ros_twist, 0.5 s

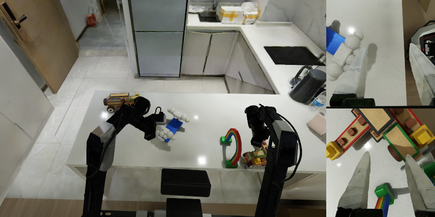R 362 -448 160, -8 -44 -90, -84 51 -17, 42. L 353 72 250, 1 -68 -73, -100 -1 0, 50. Camera -76 50 957, 64 2 -77, 4 -100 1

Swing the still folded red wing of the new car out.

right_twist: {linear: {x: -0.084, y: 0.014, z: -0.015}, angular: {x: 0.52, y: -0.38, z: -1.07}}
right_gripper: {position: 0.043}
left_twist: {linear: {x: 0.000, y: 0.000, z: 0.000}, angular: {x: 0.00, y: 0.00, z: 0.00}}
left_gripper: {position: 0.050}
